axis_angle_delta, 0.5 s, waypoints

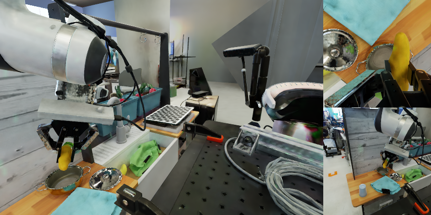R 620 81 116, 21 20 -96, 51 81 28, 24. Camera 220 266 373, 47 -83 -31, -87 -50 0

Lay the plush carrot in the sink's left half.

position: -5.7 -11.8 -3.2; rotation: -0.27 0.00 0.96 15.0; gripper: 0.0
